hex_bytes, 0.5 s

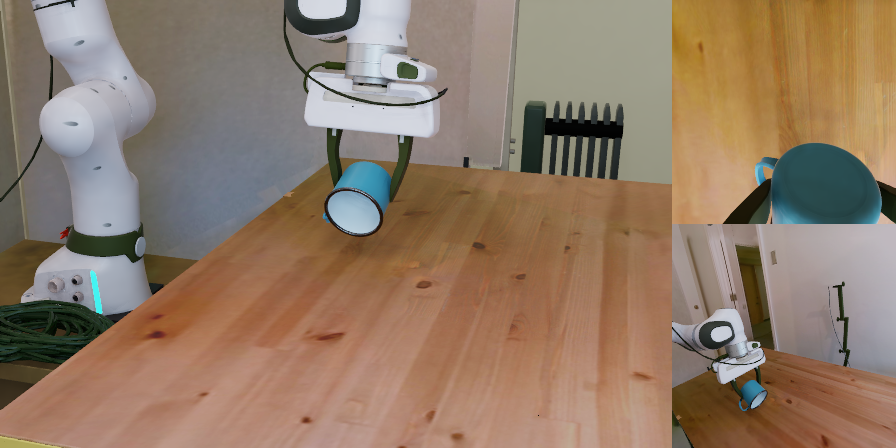R 45 367 1301, -7 99 -14, 93 2 -36, 82. Camera 466, 0 31 95, 100 0 0

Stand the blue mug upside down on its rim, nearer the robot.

5F67507F57EEC92812375
